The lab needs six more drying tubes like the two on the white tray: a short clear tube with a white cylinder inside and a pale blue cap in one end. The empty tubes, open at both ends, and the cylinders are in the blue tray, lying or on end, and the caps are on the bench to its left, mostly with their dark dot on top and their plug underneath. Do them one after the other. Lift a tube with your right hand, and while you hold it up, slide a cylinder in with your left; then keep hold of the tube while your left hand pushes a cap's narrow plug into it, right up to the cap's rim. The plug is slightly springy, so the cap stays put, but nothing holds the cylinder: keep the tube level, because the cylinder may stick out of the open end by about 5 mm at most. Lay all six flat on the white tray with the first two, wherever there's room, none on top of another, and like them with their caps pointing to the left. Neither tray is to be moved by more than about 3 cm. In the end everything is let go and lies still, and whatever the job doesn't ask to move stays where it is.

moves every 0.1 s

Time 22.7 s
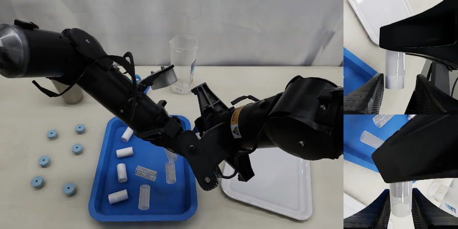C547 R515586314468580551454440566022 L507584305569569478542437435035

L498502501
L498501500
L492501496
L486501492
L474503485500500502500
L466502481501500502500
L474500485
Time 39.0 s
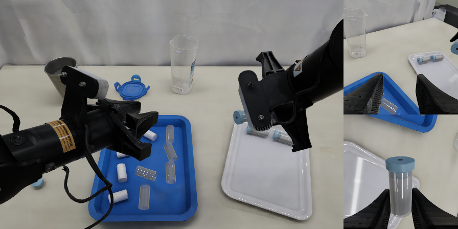C547 R542580321483591538479459589022 L490572318564536569576488436036

R527530502487510498490 L473515515490491510500
R525529501488509498490 L475513513491492509500
R525529501487510499490 L473513512490492509500
R527529502487511499490 L470513511490491510500
R525527502488510499490 L471512510491492509500
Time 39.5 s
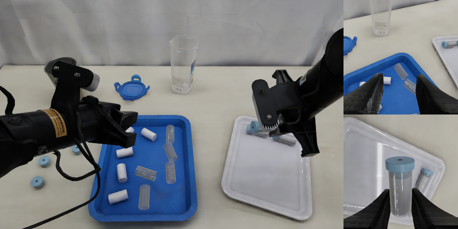C547 R554592323491596525492474596022 L479579323549553569584491447036

R525525503488511500490 L470511507490491509500
R526526505488512500490 L467511506489490509500
R524523504489511500490 L469509505490491509500
R524524504489511499490 L467509503490491509500
R526526504488511499490 L465508502489491508500
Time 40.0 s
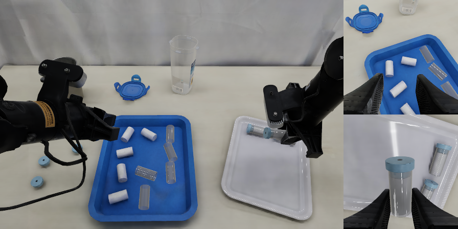C547 R565603326495599513509488599022 L467584325533567566591495459036

R524524504489510499490 L468507500489492507500
R524527503489509499490 L465507497487491507500
R524529503489509499490 L462507494486490508500
R517522501491507499490 L469505494489492507500
R509521499494504499490 L470503492489492506500
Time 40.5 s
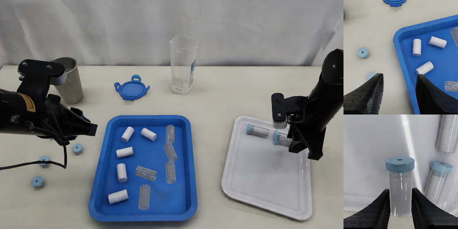C547 R575614328497600501522500598022 L454588324518581557596499472036

R503519498497501500490 L470502491490492506500
R501518499 L470501491490491506500
R501514499 L479500493493494505500
R500510497 L482499493494495504500
R499508497 L484498493494495503500
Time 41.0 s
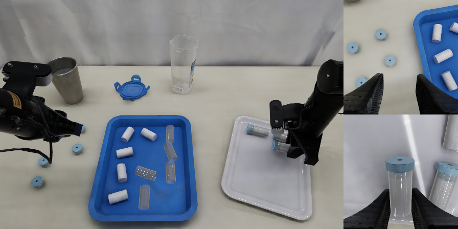C547 R576619328498600500523501597022 L446589322509587549598502480036

R499507496 L484498493494495503500
R499506496 L486497494495496503500
R499506496 L487497494496496502500
R499505496 L488497495497496502500
R499505496 L488497495497497502500
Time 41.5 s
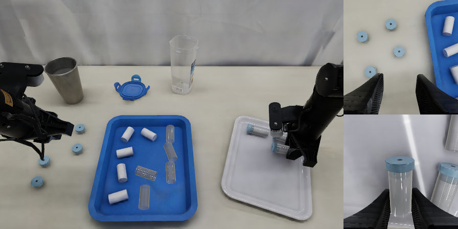C547 R576621328498600500524501597022 L441590320504590543599503485036

R499505497 L488497495496497502500
R499505497 L491497496497498502500
R499504496 L494497497
R499502496 L496497497
R498502496 L497497498
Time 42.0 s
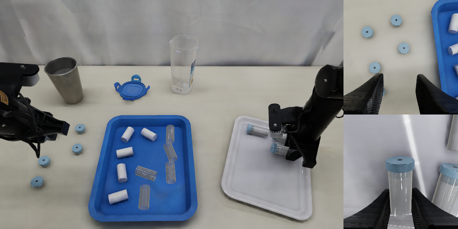C547 R576622328498600500524501597022 L439590319502591541599504487036

R498502497 L497497498
R498502496 L497497498
R499502497 L498498498
R499501497 L498498499
hold
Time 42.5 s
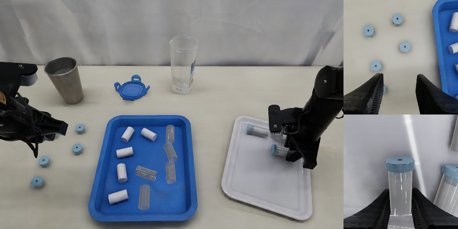C547 R576622328498600499523501597022 L438589319502591540599504488036

hold
hold
hold
R499500500499500500514
R500500500499500500514
R500500500500500500512
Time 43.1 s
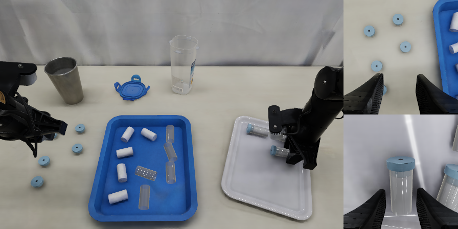C547 R576623328498600499522502597034 L438589319501591540599504487036

hold
hold
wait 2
R500492501
R500484502
R500470502
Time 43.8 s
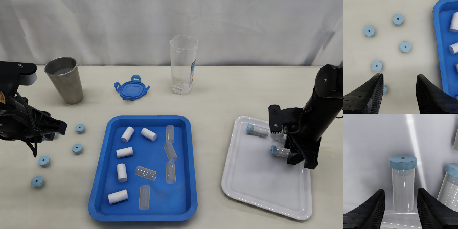C547 R576621327498600497522503597035 L438589319501591540599504487036

R500459503501501500500
R490462506501506500500
R479470509500511500500
R467483511500515500500
R461491512500518499500
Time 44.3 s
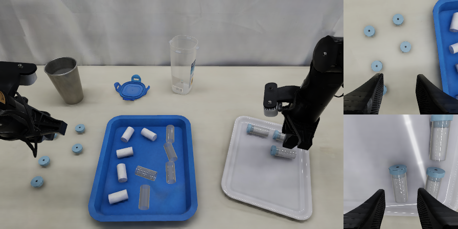C547 R568609331497600498533502594035 L438589319501591540599504487036

R465497511500516499500
R465500509500517500500
R463501508500517500500
R466501508500516499500
R463501506500516499500
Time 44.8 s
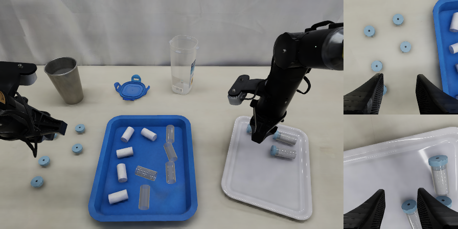C547 R553609334498600498553503585035 L438589319501591540599504487036

R461501505500517499500
R463501504500517500500
R462501502500517500500
R460501500501517500500
R461501499501516500500
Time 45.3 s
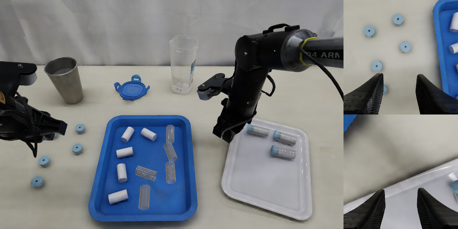C547 R536610335498600498571502571035 L438589319501591540599504487036

R460501498501517500500
R460501496500517500500
R461501495500517499500
R461502493501517499500
R461502492501517500500
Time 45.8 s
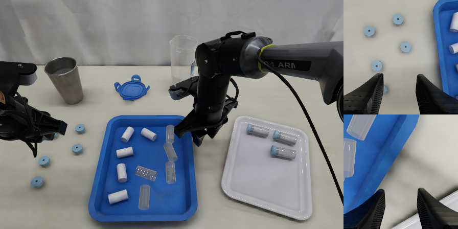C547 R519612332499600498585502553035 L438589319501591540599504487036

R464501492501515500500
R474500495501511500500
R479500495501510500500
R483500495501508500500
R484500496501508500500
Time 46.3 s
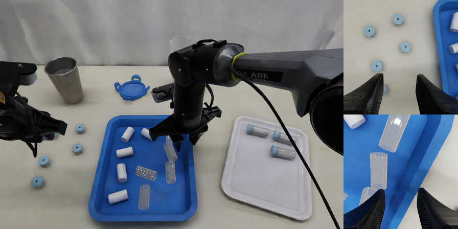C547 R509612329499600499592501540035 L438589319501591540599504487036

R485500496501506500500
R488499497501505500500
R490499498501505500500
R491499499501504499500
R491499499501504499500
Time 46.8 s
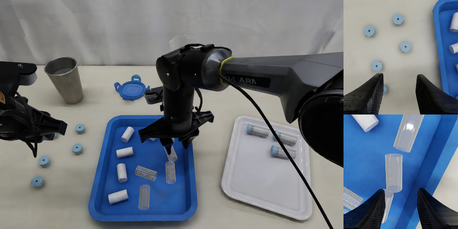C547 R504613327499600499594501534035 L438589319501591540599504487036

R491500498501504500500
R493499499501503500500
R495499500
R497499501
R499499502
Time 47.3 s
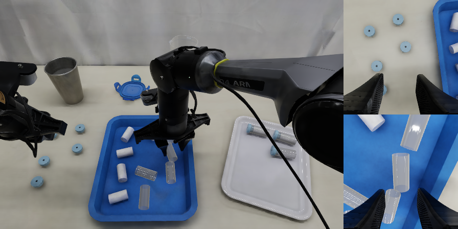C547 R502613326499600499595501531035 L438589319501591540599504487036

R499499502
R499499502
R499499502
R499499502
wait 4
R500506501499500499500
